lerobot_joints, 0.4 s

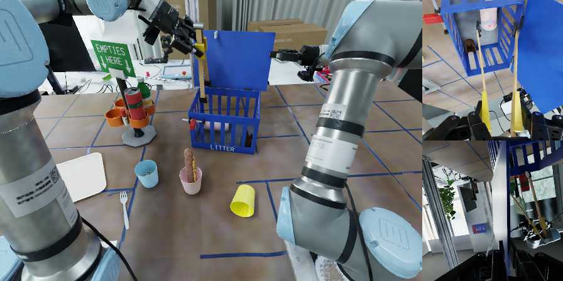R joints 61 -51 62 -8 -21 8, 675 -305 331, 15 99 2, -97 14 20, 13. L joints -97 -104 -81 -76 43 279, 570 -31 398, 0 -74 -67, 94 -24 26, 51. Camera -144 -25 651, 73 -3 -68, -6 -100 -2
{"right_j1.pos": 61.0, "right_j2.pos": -51.0, "right_j3.pos": 61.7, "right_j4.pos": -8.1, "right_j5.pos": -21.2, "right_j6.pos": 7.5, "right_grip.pos": 16, "left_j1.pos": -97.5, "left_j2.pos": -103.7, "left_j3.pos": -81.1, "left_j4.pos": -76.5, "left_j5.pos": 42.8, "left_j6.pos": 279.1, "left_grip.pos": 61}

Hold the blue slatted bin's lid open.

{"right_j1.pos": 61.0, "right_j2.pos": -51.0, "right_j3.pos": 61.7, "right_j4.pos": -8.1, "right_j5.pos": -21.2, "right_j6.pos": 7.5, "right_grip.pos": 15, "left_j1.pos": -101.1, "left_j2.pos": -108.7, "left_j3.pos": -92.6, "left_j4.pos": -56.3, "left_j5.pos": 43.6, "left_j6.pos": 273.7, "left_grip.pos": 60}
